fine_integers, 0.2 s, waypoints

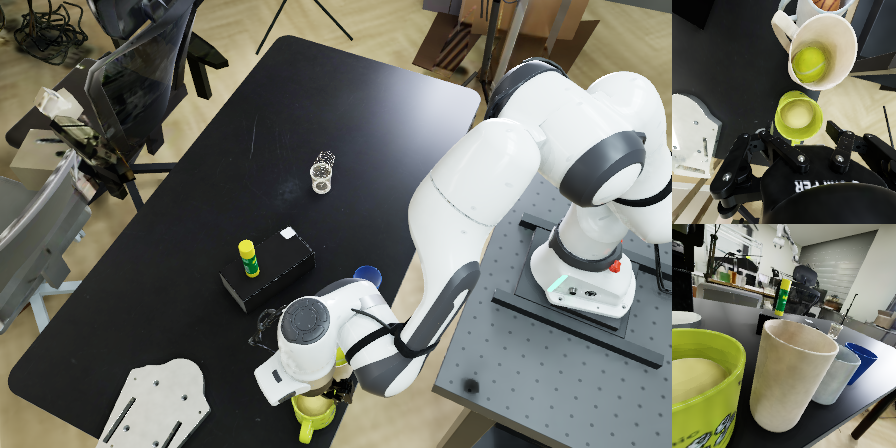R 375 500 108, 1 0 -100, -97 -22 -1, 87. Camera 203 752 1156, 24 -50 -83, -90 -44 0
37467,49983,10789,-24530,19552,-67,8740

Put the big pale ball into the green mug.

37315,49801,14685,-24577,19589,-58,8740
